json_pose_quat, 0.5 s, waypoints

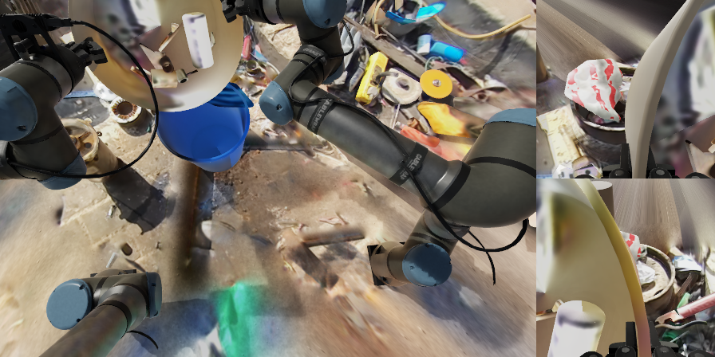R 669 25 483, 65 57 -51, 66 -75 0, 10. L 553 337 484, 86 -2 -51, -2 -100 1, 11. Camera 73 13 995, 27 -8 -96, -10 -99 6
{"right": {"position": [0.669, 0.025, 0.483], "rotation": [0.175, -0.813, -0.304, -0.465], "gripper": 0.010}, "left": {"position": [0.553, 0.337, 0.484], "rotation": [0.010, 0.868, -0.005, 0.496], "gripper": 0.011}}

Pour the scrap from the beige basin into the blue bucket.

{"right": {"position": [0.635, 0.013, 0.484], "rotation": [0.172, -0.738, -0.302, -0.578], "gripper": 0.000}, "left": {"position": [0.521, 0.325, 0.484], "rotation": [-0.031, 0.799, -0.030, 0.600], "gripper": 0.000}}
